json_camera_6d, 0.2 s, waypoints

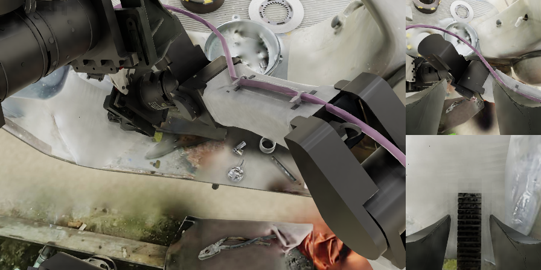R -128 -38 743, -77 12 63, 20 -89 41, 48. L -57 -110 430, 47 -52 72, 86 10 -50, 57. Camera 685, -6 -42 -90
{"right": {"position": [-0.128, -0.038, 0.743], "rotation": [-0.610, -0.444, -0.656, 0.203, -0.888, 0.412], "gripper": 0.048}, "left": {"position": [-0.057, -0.110, 0.430], "rotation": [-0.184, -0.851, -0.492, 0.863, 0.100, -0.495], "gripper": 0.057}}

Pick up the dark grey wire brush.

{"right": {"position": [-0.128, -0.037, 0.744], "rotation": [-0.617, -0.453, -0.644, 0.212, -0.883, 0.418], "gripper": 0.004}, "left": {"position": [-0.057, -0.110, 0.430], "rotation": [-0.184, -0.850, -0.493, 0.865, 0.099, -0.493], "gripper": 0.056}}
